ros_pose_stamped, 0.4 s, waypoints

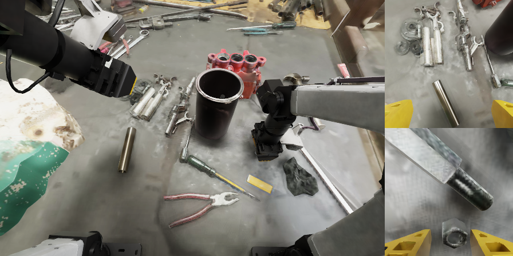R 293 -198 20, 0 -5 -100, -100 -6 0, 33. L 318 183 281, 50 -24 -83, -43 -90 0, 68. Camera 33 21 546, 54 -1 -84, 2 -100 2
right_pose: {position: {x: 0.2933, y: -0.1980, z: 0.0198}, orientation: {x: 0.726, y: -0.687, z: 0.017, w: 0.017}}
right_gripper: {position: 0.0335}
left_pose: {position: {x: 0.3182, y: 0.1832, z: 0.2810}, orientation: {x: 0.933, y: -0.210, z: 0.283, w: 0.064}}
left_gripper: {position: 0.0676}

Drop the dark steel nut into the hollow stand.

right_pose: {position: {x: 0.2913, y: -0.1980, z: 0.0158}, orientation: {x: 0.726, y: -0.687, z: 0.014, w: 0.026}}
right_gripper: {position: 0.0345}
left_pose: {position: {x: 0.3179, y: 0.1831, z: 0.2803}, orientation: {x: 0.933, y: -0.214, z: 0.282, w: 0.067}}
left_gripper: {position: 0.0687}
